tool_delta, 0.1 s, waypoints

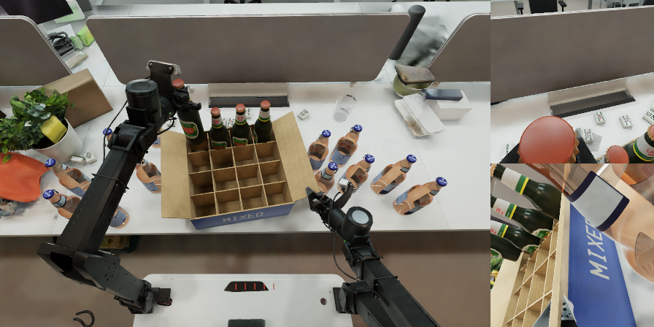R 198 742 313, -49 24 84, 56 82 9, 4. L -180 516 521, 23 33 92, 97 0 -24, 28. Camera 896, 0 87 48, 100 0 0

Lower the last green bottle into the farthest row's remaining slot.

R500500500500500501496 L468500512500499500472
